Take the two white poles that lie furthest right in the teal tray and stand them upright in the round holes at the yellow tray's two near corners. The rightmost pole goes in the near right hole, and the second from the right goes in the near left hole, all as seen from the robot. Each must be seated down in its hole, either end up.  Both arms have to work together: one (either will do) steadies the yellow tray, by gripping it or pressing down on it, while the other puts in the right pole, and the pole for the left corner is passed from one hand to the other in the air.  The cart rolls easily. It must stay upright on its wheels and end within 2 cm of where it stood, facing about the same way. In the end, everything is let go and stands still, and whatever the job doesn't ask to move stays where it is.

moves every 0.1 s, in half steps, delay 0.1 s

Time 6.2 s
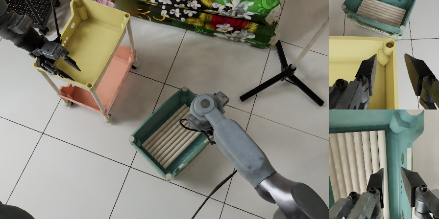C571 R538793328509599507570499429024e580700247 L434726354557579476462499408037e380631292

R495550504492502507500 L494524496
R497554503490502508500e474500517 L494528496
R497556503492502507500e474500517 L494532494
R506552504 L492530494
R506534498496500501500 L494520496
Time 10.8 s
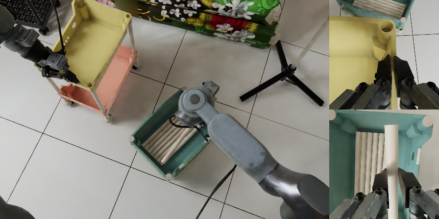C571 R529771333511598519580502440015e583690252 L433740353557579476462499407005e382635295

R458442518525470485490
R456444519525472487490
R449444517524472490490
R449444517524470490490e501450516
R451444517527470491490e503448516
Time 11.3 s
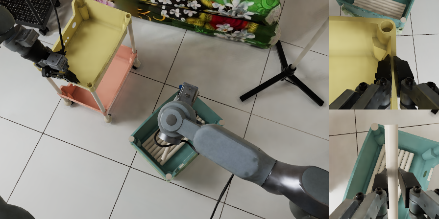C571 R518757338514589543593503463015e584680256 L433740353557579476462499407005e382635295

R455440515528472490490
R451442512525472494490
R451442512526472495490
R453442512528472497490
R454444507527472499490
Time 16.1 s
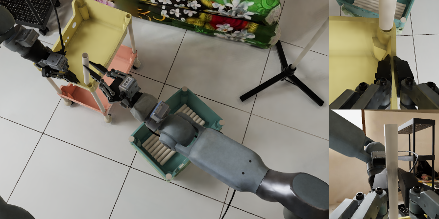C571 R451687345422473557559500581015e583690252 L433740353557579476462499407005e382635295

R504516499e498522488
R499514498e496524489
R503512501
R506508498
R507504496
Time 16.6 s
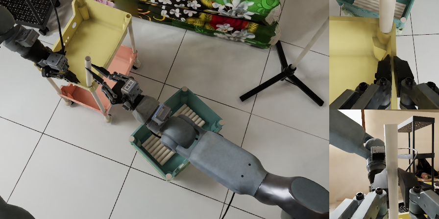C571 R451690345422473557559500581015e583693250 L433740353557579476462499407005e382635295

R505504496
R503502497499500498490e504508492
R490500508492500490490e501496502
R479498518489500485490
R471494520488500483490
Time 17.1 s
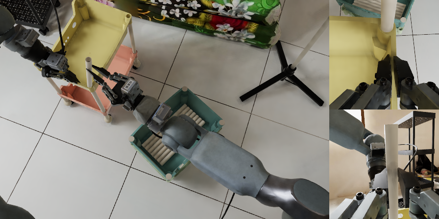C571 R451691345421479557559500581015e583693250 L433740353557579476462499407005e382635295

R471498520490500484490
R479498513494500489490
R485502511495500491490
R485504511495500491490
R485502511496500493490
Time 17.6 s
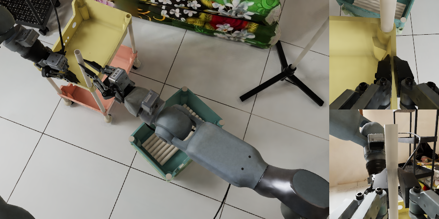C571 R445692349419492558559500581015e581687255 L433740353557579476462499407005e382635295

R486502509496500493490
R490506508496500495490
R492506507498500494490e491504505
R492510507
R496506506
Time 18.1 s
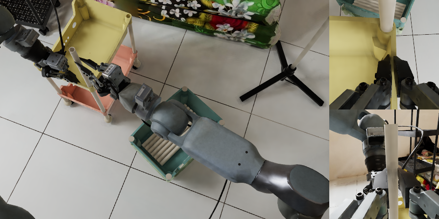C571 R442693351419498558558499581015e579686257 L433740353557579476462499407005e382635295

R499506503
R501504502
R501504502
R501504502
R501504502
R501504502
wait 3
R502502499497500499520
R500502500497500499520
R499500498500500500517
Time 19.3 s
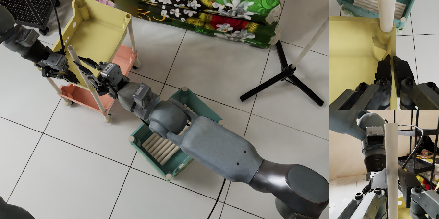C571 R442694351419499559559499581022e578686257 L433740353557579476462499407005e382635295

R499494496501500502505
R497494497
R497494497
R496494495
R512496485499498498500
R525498475496498495500
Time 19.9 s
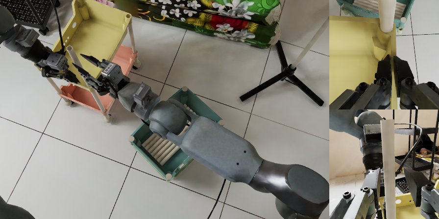C571 R443695352419500559559499581033e579686257 L433740353557579476462499407005e382635295

R540502468494500494500
R542502463493502492500
R547514469489510491500
R544520475486518490500e532506468
R539530478484522491500e519518475
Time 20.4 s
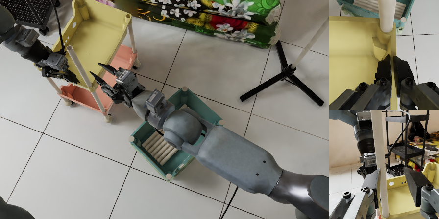C571 R455700347424512564565501576033e588684251 L433740353557579476462499407005e382635295

R535530484485524492500
R534534489482526491500
R535534490482528491500
R535534490484528491500
R533536491482528491500
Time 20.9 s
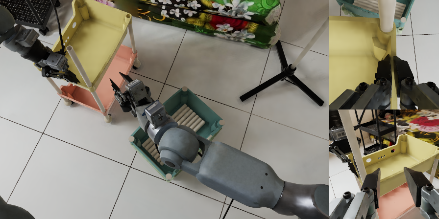C571 R468711346446530579583503556033e590688247 L433740353557579476462499407005e382635295

R530536490483526493500e477534501
R531534492483526493500e475534502
R531538492482526496500
R530536494482526496500
R533540493480526496500
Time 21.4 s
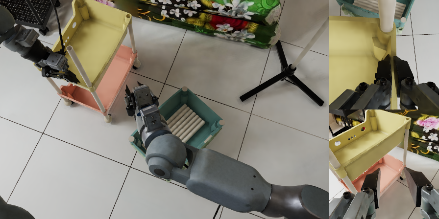C571 R479723346471547583595503531033e585694248 L433740353557579476462499407005e382635295

R534538495480524498500
R537540496483524499500
R537542496483524499500
R535544492479524501500e483500512
R536540494480524503500e485494513
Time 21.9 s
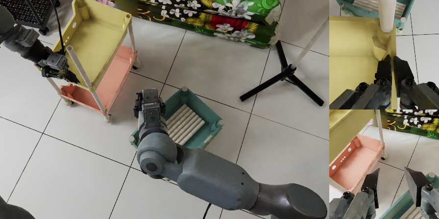C571 R489736344491563577600503508033e579699249 L433740353557579476462499407005e382635295

R539536497484524501500
R538542494482524502500
R535544492480524503500
R536542494480522504500e492494509
R536542494481522506500e501486510
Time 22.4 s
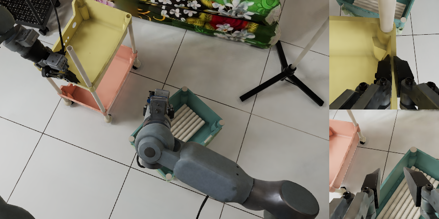C571 R500748342507576565599503486033e575701250 L433740353557579476462499407005e382635295

R542540494482522504500
R542544494482524504500
R538544494481524506500
R535544492481522506500e504478513
R537544492481522506500e510468516
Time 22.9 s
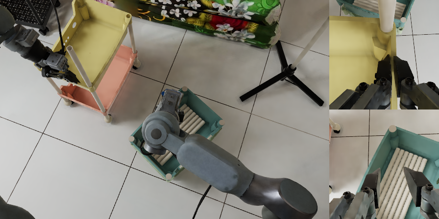C571 R510761339515586548594503466033e575700251 L433740353557579476462499407005e382635295

R541540497483522506500
R542544494483524506500
R537546492484524508500e504484507
R535548490484522508500e506478511
R540544495485520507500
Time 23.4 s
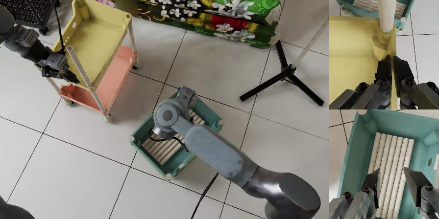C571 R520773336517594529585501448033e575696253 L433740353557579476462499407005e382635295

R539548491484522510500
R521528495490514508500e506484506
R516524497494512506500e510478509
R521522499494512506500
R521528495492512507500
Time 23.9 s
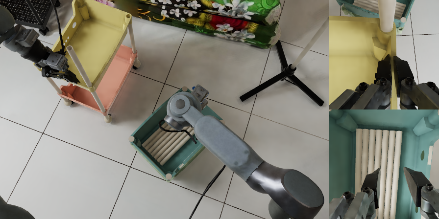C571 R527783333515597517577499436033e577694254 L433740353557579476462499407005e382635295

R512518498496508506500
R504512499497506505500e504484507
R503512497497506505500e505480509
R515510501497506503500
R511510501497506503500
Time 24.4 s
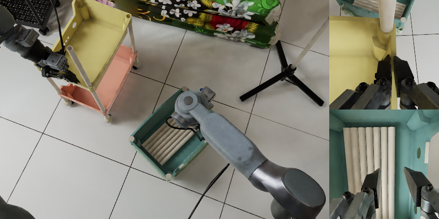C571 R530788332512599511573499432033e577693255 L433740353557579476462499407005e382635295

R506508500497506503500
R502508499497506505500
R500508500497504505500
R498506501
R497502503
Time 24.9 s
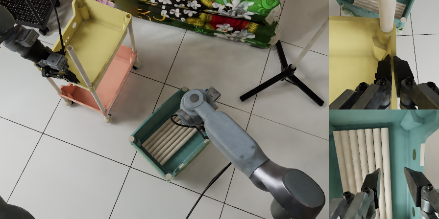C571 R533791331511599507570497429033e577693254 L433740353557579476462499407005e382635295

R493498504
R492496503
R492496503
R492496503
R492496503
R491496503
R491496503
R494496502
R494496502
R494496502
R494496502
R494496502
R497498503
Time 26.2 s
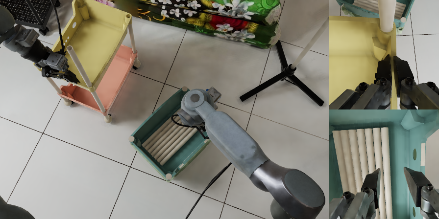C571 R533792331510599507570498429033e577693254 L433740353557579476462499407005e382635295

hold
hold
hold
R501518502497502503490
R504538505494502506490
R508554504492502509493
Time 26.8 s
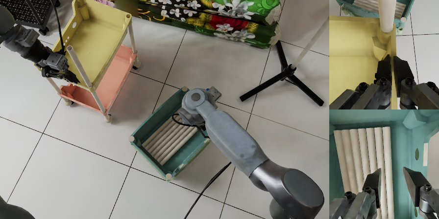C571 R532794332508599506570499428028e576694254 L433740353557579476462499407005e382635295

R509556503491502510500
R511556501491502505500
R507552502e468530498
R504536499498500501500e477528493
R498530494
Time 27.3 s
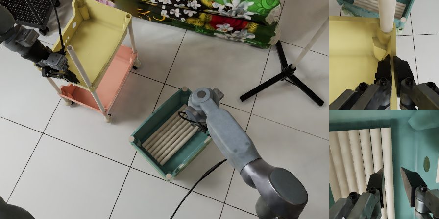C571 R534806332503600501570498428024e570699255 L433740353557579476462499407005e382635295

R500526500
R499526498
R501524497
R503520497
R501512497
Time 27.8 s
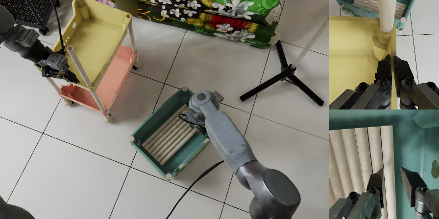C571 R534812333502600501569499428024e567702255 L433740353557579476462499407005e382635295

R501512497
R501514497
R503518495
R503514495
R501508496
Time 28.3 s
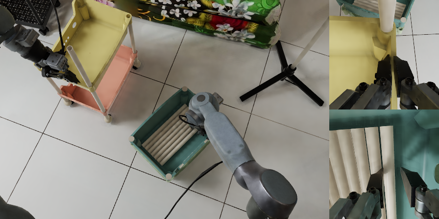C571 R534815332502600501569499428024e565703255 L433740353557579476462499407005e382635295

hold
hold
hold
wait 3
R500500500498500501476 L500500500500500500540
R500500500498500501476 L500500500500500500540
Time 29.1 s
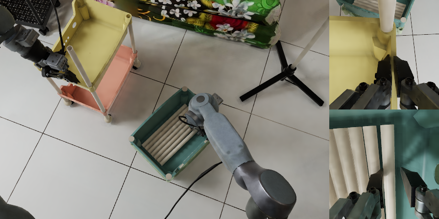C571 R534815332502600500569499428020e565703255 L433740353557579476462499407008e382635295

R501500502500502500485 L500500500502500499533
R501498502500502500486 L500500500502498499514
R501498502500500500486
hold
hold
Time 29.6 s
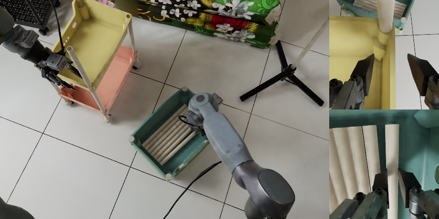C571 R534816332502600500569498428015e565703255 L433740353557579476462499407045e381635295

hold
R500482500 L495488504
R500466500 L491478505
R499446504504502499490 L490466508
R500436506 L486460509
R495430504 L486458509
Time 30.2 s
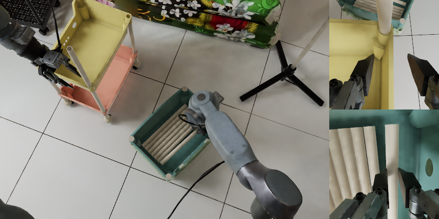C571 R535809331503600500569498428015e568701254 L431735353557579476462499407045e380634293

R496430506504498499490 L486458509
R497432505 L493458498501494496500
R495432504 L498460488499488492500
R496432506506498498490 L506472473498482488500
R496432508507498496490 L514480466499480485500
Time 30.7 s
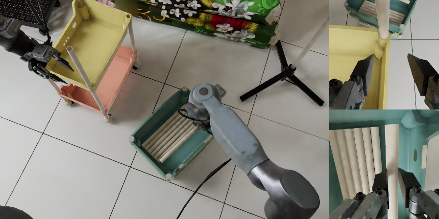C571 R534793332505600502570498428015e575696254 L429726353561577480469500405045e373634286

R492432509511494494490 L519486458499480485500
R489432512513490494490 L524484458501480483500
R485432511515486493490 L528482459500482481500e430634399
R484434514516486490490 L529482461500480481500e453708391
R484436514519484487490 L531472466504478480500
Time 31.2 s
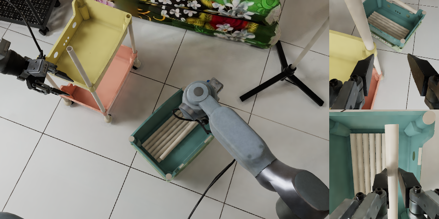C571 R532777334510599512575500434015e580690254 L431725342571570491488500401045e357653265

R480438515521480487490e519444513 L539464472505480477500
R477440514523476486490e520436514 L527468468504480482500e498570420
R481438519526476483490 L521482461501480485500e496542419
R477442514525476485490 L519490458500480487500
R472444511526476489490 L523490463500480487500
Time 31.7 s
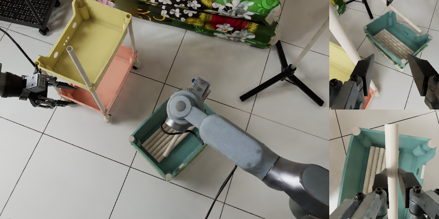C571 R527761339518592534586502448015e584679256 L437720334581558507508501400045e355683242

R472442511527476491490e518452502 L528488465500482487500
R471442508525476492490e518448502 L531488466500482487500e507518426
R473438509527476491490 L534490470501482489500e507510432
R473442507526478495490 L534496470499484492500
R472444503525478498490 L540494476501486491500
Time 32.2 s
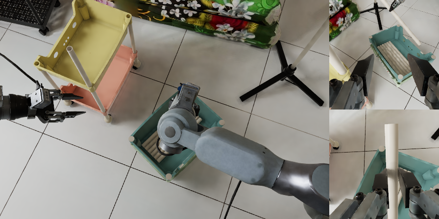C571 R520747343516580558595505468015e588670256 L444719327584549522526499403045e358692224

R472442503525478498490 L542492482502488493500
R471442501525478498490 L546496487501492496500
R469442502525478500490 L546498493499494498500
R471442501525480500490 L546498499499494498500
R472444499525480500490 L547496503501494497500
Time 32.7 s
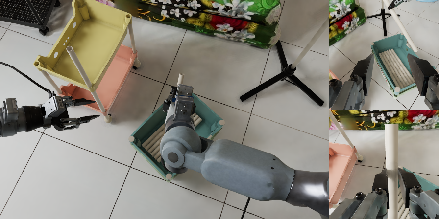C571 R513732345504564577599508488015e593666252 L454718324583546531535499406045e361696218

R470444498526478502490 L546496506501494497500e496498512
R472444499524478502490 L546496506499494498500e493492517
R472444499524478502490 L542500507500494500500
R472442499524480502490e523504473 L544498511500494500500
R472446497524480502490e523508473 L541496516499494498500
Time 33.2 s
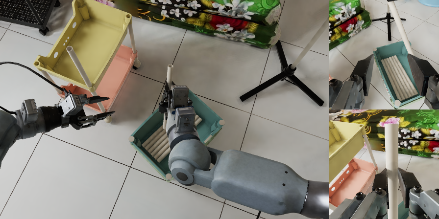C571 R505717345487545588599509510015e599663247 L464718327581545537542498409045e361697221

R470446498525478504490 L542494518501494497500e493490534
R472444499525478504490 L539496521501492497500e487482536
R475446500523480505490 L537498521500492500500
R475444500525480504490 L535498522500492500500
R475444500524480502490 L535492524502492499500
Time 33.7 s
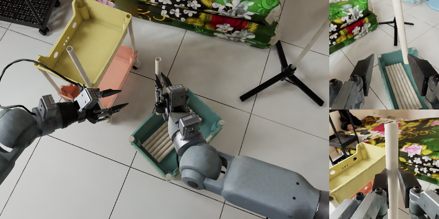C571 R497702345467523592595508532015e603663242 L473717333579544544550498413045e360696229

R479450501522482503490e511512482 L533494523499492498500e490478546
R484454503520486504490e508516485 L530494520499494498500e482464546
R489466504514490504490 L522500514501496502500
R495480504509494501490 L515500506
R497480503509494501490 L506498500e488470515
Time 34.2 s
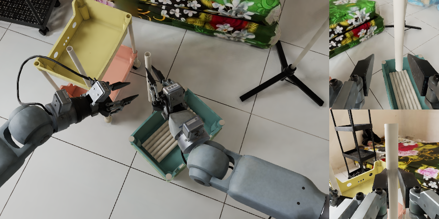C571 R491692345454508589589503546015e605665239 L480716339576543549555498417045e359694238

R494478502509494501490 Le482460515
R495480504507496502490 L497504499
R497482503507496502490
R496482501507494502490
R494482502507494502490 Le489470510
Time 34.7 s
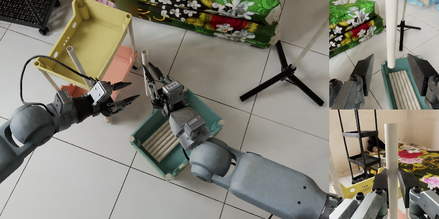C571 R489688345450502586586501550015e605664238 L480716338576543549555498416045e357689240

R497482503506496500490 Le487464513
R499486503
R500490500e501508496
R500494500e501510496
hold
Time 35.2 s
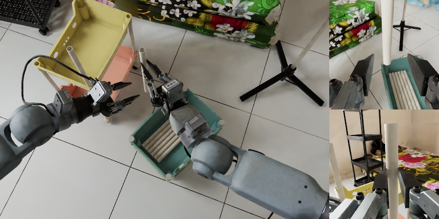C571 R488685345447499585585499553015e606664238 L480716338576543549555498416045e356685242

hold
R502496499
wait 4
L516500511
L530500521
L532502521
L519502513
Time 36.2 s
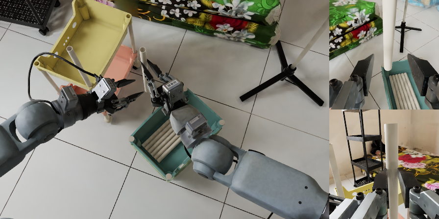C571 R489685345447499585585500553015e606665238 L484716341576543549555498417045e356683247

L514502510e499478530
L515500512e500476532
L514502510
L513502508
L513502508
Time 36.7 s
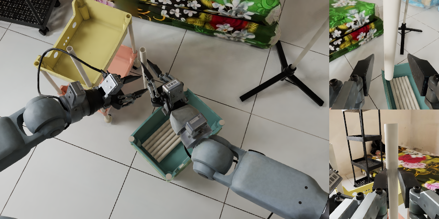C571 R489685345447499585585500553015e606665238 L488716344576543549555498416045e357680255

L514502510
L514502510
L509500508e503496514
L503500503e499488509
hold
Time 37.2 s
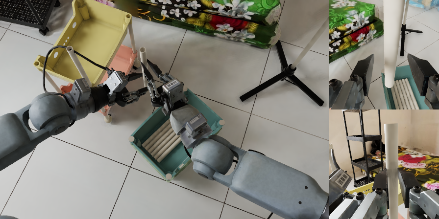C571 R489685345447499585585500553015e606665238 L490716346576543549555498416045e358682258

hold
hold
L500500500500500500460
L500500500500500500460
L500500500500500500466
